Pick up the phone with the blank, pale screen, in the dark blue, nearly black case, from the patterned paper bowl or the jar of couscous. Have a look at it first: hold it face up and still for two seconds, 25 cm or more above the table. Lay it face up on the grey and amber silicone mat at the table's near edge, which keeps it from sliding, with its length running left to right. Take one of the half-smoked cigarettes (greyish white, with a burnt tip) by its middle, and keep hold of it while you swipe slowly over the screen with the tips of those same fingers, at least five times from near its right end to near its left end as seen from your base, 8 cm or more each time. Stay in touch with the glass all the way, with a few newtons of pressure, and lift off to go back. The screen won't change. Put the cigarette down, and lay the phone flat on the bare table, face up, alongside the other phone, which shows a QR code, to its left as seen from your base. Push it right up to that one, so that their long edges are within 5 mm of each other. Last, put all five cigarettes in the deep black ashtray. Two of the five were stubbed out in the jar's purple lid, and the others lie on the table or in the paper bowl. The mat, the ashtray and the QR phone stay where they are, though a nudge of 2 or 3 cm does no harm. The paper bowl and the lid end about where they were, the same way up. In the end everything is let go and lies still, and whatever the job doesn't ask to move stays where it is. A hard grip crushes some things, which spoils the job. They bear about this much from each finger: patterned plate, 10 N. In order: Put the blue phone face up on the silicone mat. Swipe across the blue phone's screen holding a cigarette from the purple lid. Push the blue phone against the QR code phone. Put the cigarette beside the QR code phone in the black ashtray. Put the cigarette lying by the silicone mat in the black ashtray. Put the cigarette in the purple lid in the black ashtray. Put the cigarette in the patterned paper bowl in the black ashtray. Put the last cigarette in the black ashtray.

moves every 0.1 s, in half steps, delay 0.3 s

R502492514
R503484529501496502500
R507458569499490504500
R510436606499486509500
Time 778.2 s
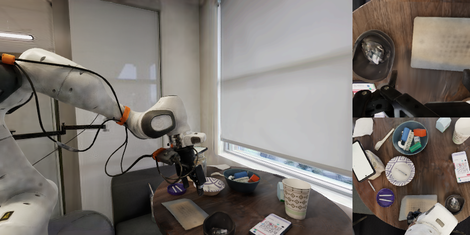C504 R514579399524597497451515586088e393487353

R513418643498480513500
R517408664499476517500
R523414675498472520500
R527422680498470521500
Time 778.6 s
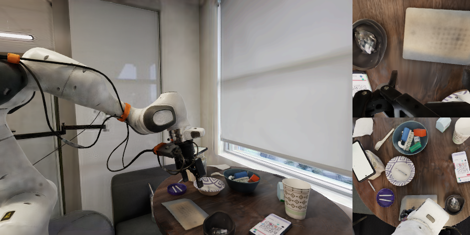C504 R514572410524597497446515583088e397487355

R530436683497468524500
R533446687497468524500
R534460682496468522500
R533470680498470521500
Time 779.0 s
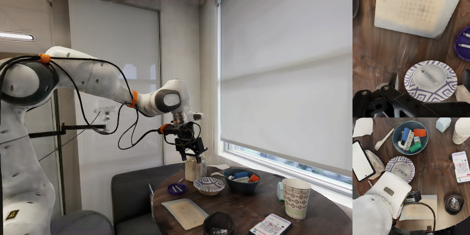C504 R515560435518598499434512574088e409487363

R529480669498472520500
R529484661500476519500
R528488644499478517500
R528490630498482513500
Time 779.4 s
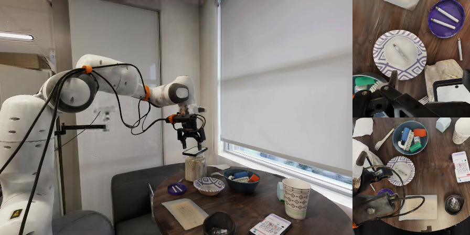C504 R518555460509600500423507564088e426493377

R532512603499484511500
R534532584498486507500
R531538551497488505500
R523532528497492503500
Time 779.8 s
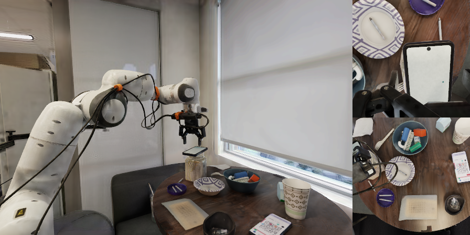C504 R519555478503600501418502557088e438502389

R516512512498494501500
R507494502
R504484499
R501482497
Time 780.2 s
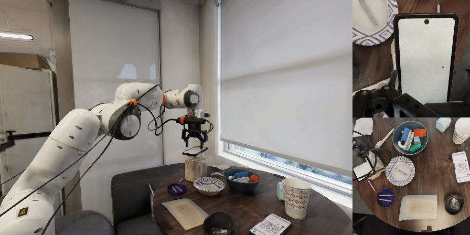C504 R523563487499600501415499553088e445512397

R501486496
R498490494
R499492496
hold
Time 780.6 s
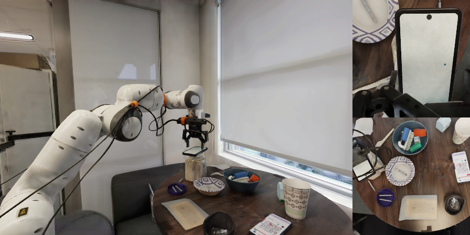C504 R523562487500600501415499553088e446513398

hold
hold
hold
hold
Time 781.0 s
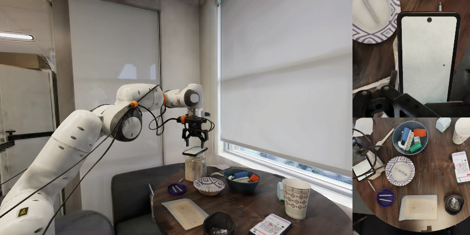C504 R523561486500600500415500552088e446513398

hold
hold
hold
R502508499
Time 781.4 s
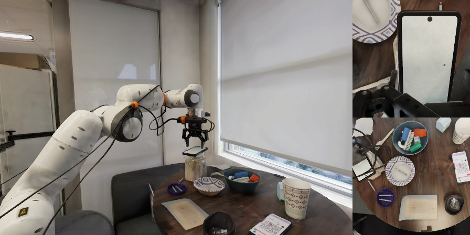C504 R523561486500600500414500552088e446514399

R503516497
R503522497
R503526497
R503528497
R504528499
R506522500
R508516498
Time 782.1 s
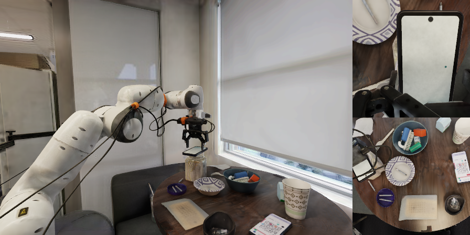C504 R523564486499600499414500552088e446514399

R508510498
R508506498
R508506498
R508506498
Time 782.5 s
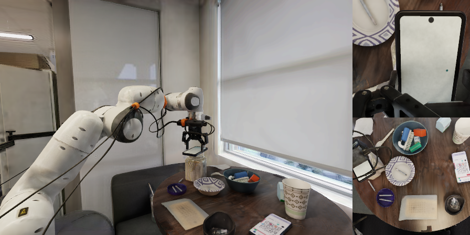C504 R523566486499600498414500551088e446514399

R505506494
R498504492
R494502494
R492500494
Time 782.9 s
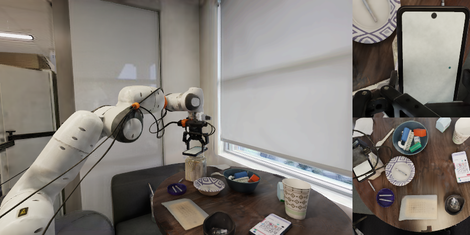C504 R524566487500600500414500552088e446514398

R493500498
hold
hold
hold
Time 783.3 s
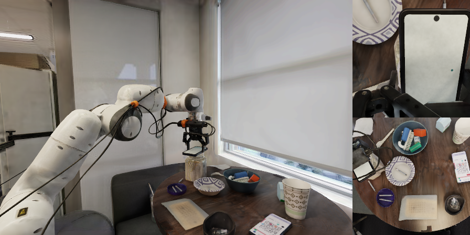C504 R524566486501600500414501552088e446512397

R501502504
R501502504
R501500504
R501500504
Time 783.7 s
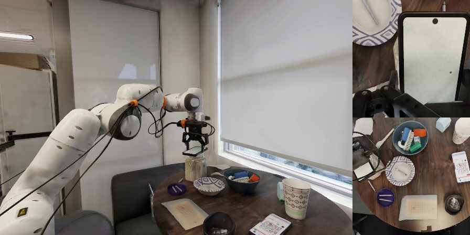C504 R524566486501600499414501552088e445512397

R501502504
R501500504
R501500504
R501500504501500502460
R501500504501500502460
R501500504501500502460
R503500503501500502460
R503486503500500500460
R501470502500500500460
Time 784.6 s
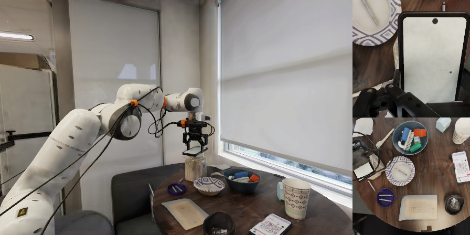C504 R523566486500600500414500552080e445512397

R497436484498484501490
R489406466498468501490
R484396442498438501490
R479400425498414501490
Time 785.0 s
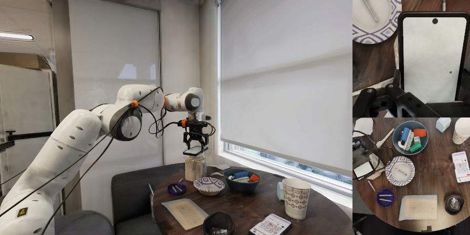C504 R524564486500600501414500551080e446512397

R476408409498400501490
R472416402496392499490
R467424399496394499490
R460430399494398500490
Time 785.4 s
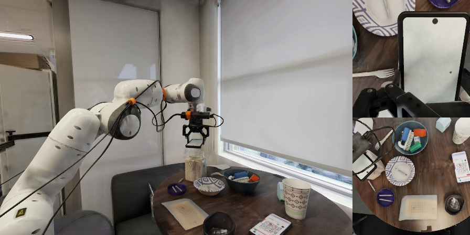C504 R524551479500600502401500516080e445510394

R459444416494422500490
R460456431494442500490
R464476452494466500490
R469488468494482502490
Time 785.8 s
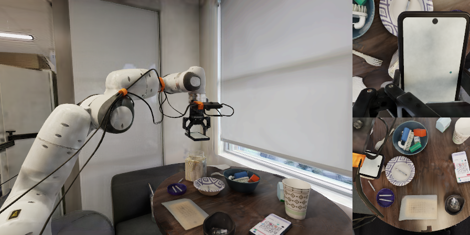C504 R523540467500600503406501466080e442504387

R474496477494492502490
R478498482496496501490
R480496481
R480494483
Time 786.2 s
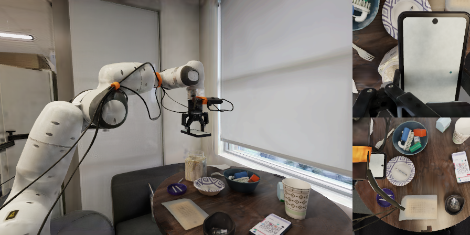C504 R522538464500600502412501453080e439501384

R483492484
R486492488
R491496492
hold
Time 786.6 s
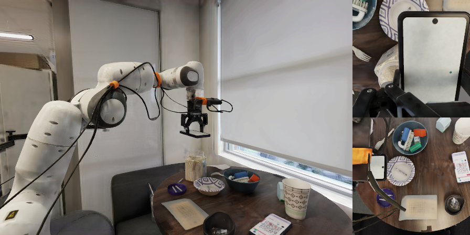C504 R520538463500600501412500452080e438500383

hold
R506504505
R506502505
R506500506
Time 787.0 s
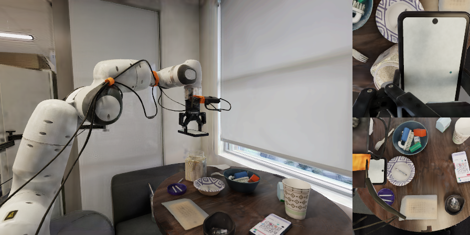C504 R518537461500600500412500452080e436498382

R506500506
R506500506
R506500506
R506500506
R506500506
R506500506
R506498506
R506498505
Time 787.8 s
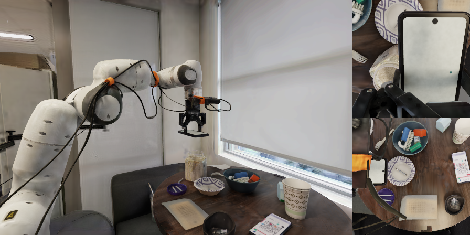C504 R518537461500600500412499452080e436498382

R504498505
R501498504
hold
hold
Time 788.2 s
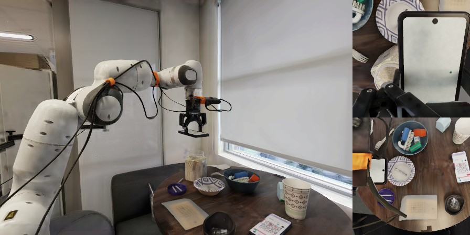C504 R519537461500600500412500453080e437499382

hold
hold
hold
hold
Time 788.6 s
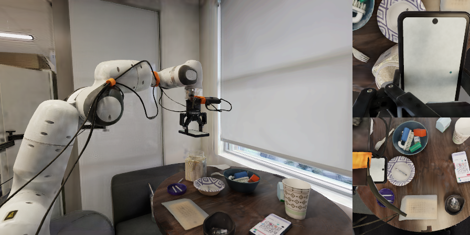C504 R519537462500600501412500452080e437499382

hold
hold
hold
hold
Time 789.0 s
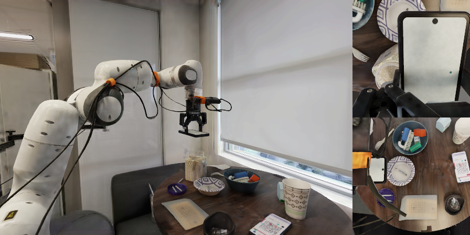C504 R519537462500600501412500452080e437499382

hold
hold
hold
hold
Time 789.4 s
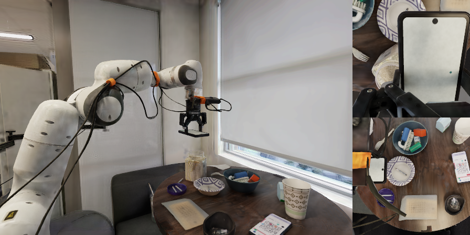C504 R519537462500600501412500452080e437499382

hold
hold
hold
R498512488
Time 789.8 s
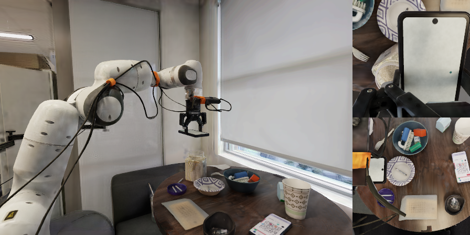C504 R519537462500600501412500452080e437499382

R495522478
R490548455
R486568435
R480588408
R469600388
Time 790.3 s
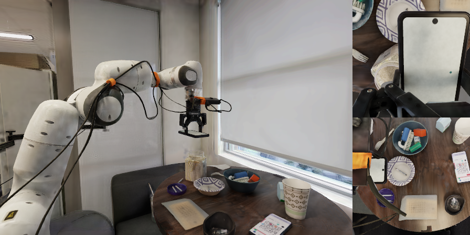C504 R519539462499600500412500452080e436498381

R460614372
R453624362
R449632355
R446636353
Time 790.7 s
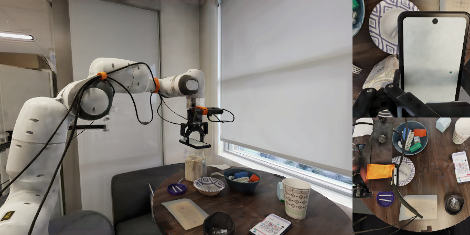C504 R519553451498600500412499452080e429494375

R446636353
R445636356
R447630364
R449626369
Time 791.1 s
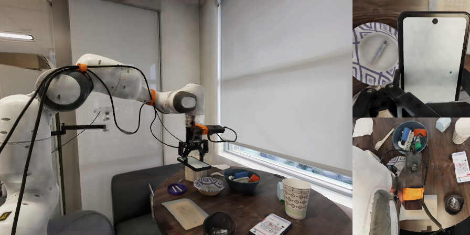C504 R516572433498600499412498453080e419489368

R457610400
R464598430
R471570461
R479548479
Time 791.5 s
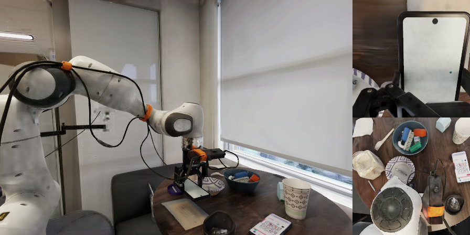C504 R512590417498600499412498453080e413488364

R484532488
R489524491
R491518490
R491512492
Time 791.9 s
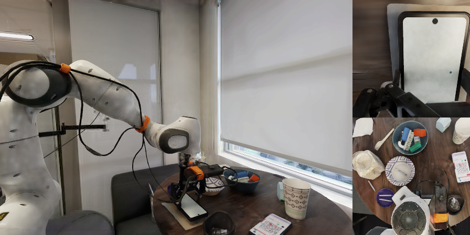C504 R509601412499600500412499453080e412487363

R493510492
R493508492
R493508492
R493508492
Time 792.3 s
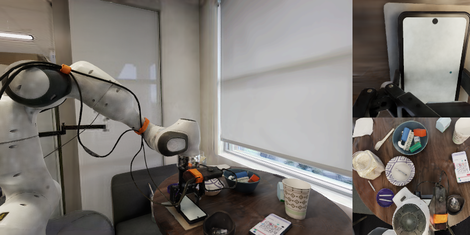C504 R509602412499600500412499453080e412487363

R493506492
R494502494
R494500494
R494500495
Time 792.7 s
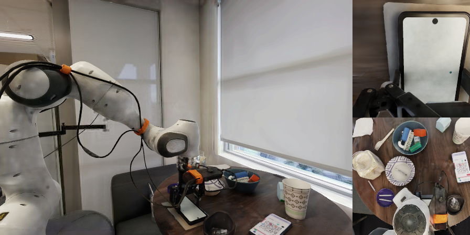C504 R509603411499600500412500453080e412487363

R494498495
R497498497
R497498499
hold
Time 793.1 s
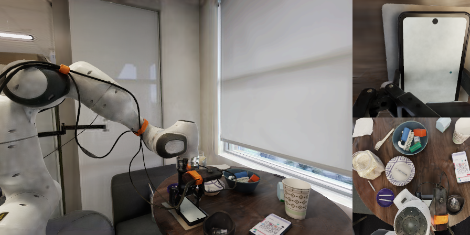C504 R508604411500600501412500452080e411487362

hold
hold
R499498503498498501514
R499498503498498501508
R499498503498500501508
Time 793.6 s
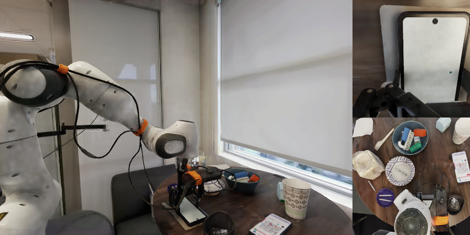C504 R508604410500600501412500453080e411487362

hold
R501484497
R501470497
R495430512
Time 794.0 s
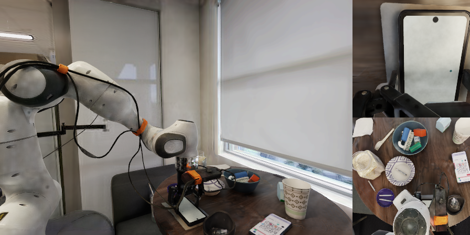C504 R508603411501600501412501452088e410487362

R492394528
R477400580501506502500
R462422627501514502500
R448460665501520504460
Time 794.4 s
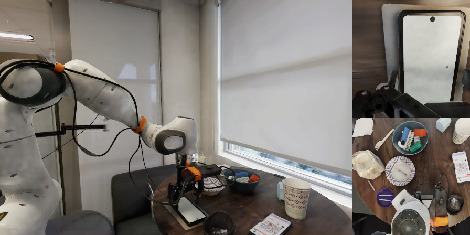C504 R508597411501600500413500451088e408487362

R445492680499524504460
R451516672500524506460
R462530661498524507460
R484546610498520507460
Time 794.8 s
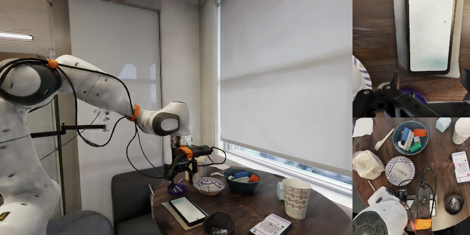C504 R500585431503600501410503456074e406487363

R504554566497516505461
R518544530497512503471
R524530516498508501482
R523516514499506498492
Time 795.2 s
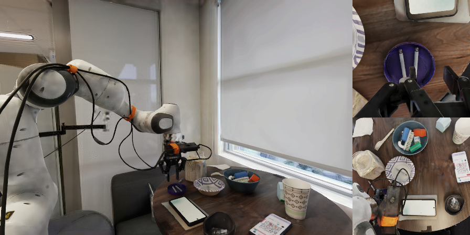C504 R492589449500600501407500463033e411488368

R523508514499506496500
R523506512501506496500
R521508512499506496500
R516510512
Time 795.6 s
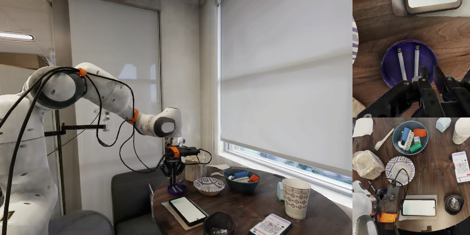C504 R493592450498600500407498464015e414488369

R511510509
R505506509
R502502506
hold
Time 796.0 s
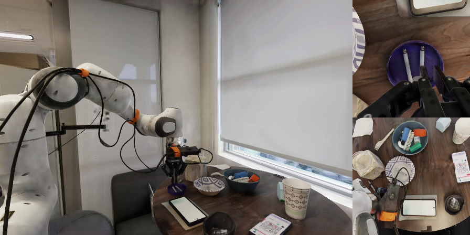C504 R495593451500600500406500467015e415489370

R497496499
R497496497
R496498495
R496498495
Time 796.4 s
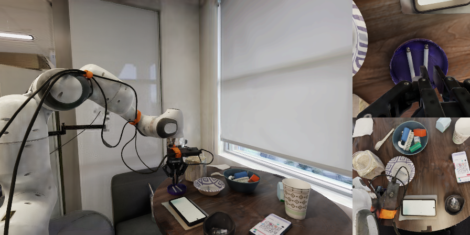C504 R496593452500600500406500467015e417489371

R496498495
R496498495
R496498495
R496498495
R498514494
R498528494
R499542496
R499550498
R501550502
R503544503
R504532505
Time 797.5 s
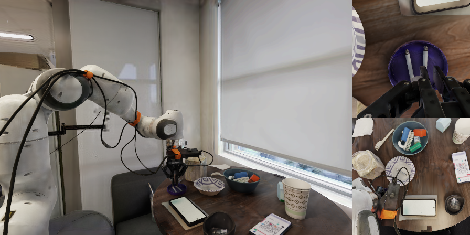C504 R495596451500600499406500467015e417489371

R504522505
R504514505
R504512505
R504512505
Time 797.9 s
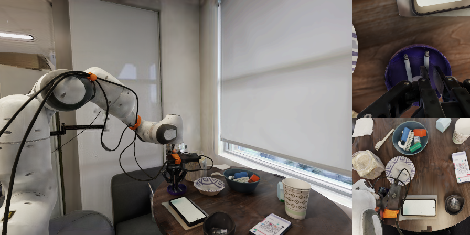C504 R495600451500600499406499467015e418489371

R504512505
R501510504
R501508504
R501504502
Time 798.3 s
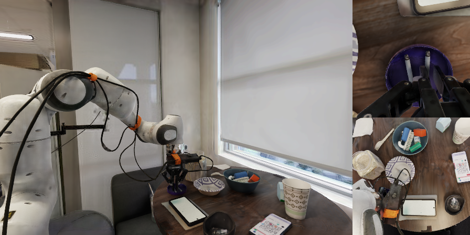C504 R495601451500600499406500467015e419490372

hold
hold
hold
R500498500500498500485
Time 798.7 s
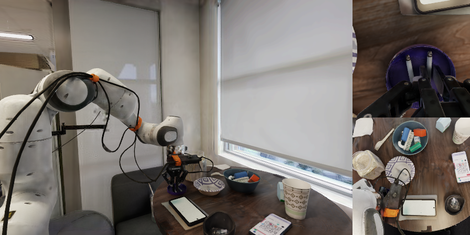C504 R496602451500600499406500467015e419490372

R500498500500498500485
R500500500500498500487
R500500500500498500495
R500500500500498500495
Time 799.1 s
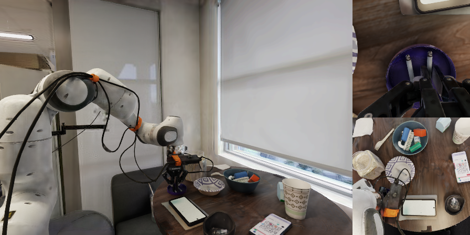C504 R496602451500600500406500467005e419490372

R500500500500498500495
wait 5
R500498500
hold
hold
R500484500
R500470500
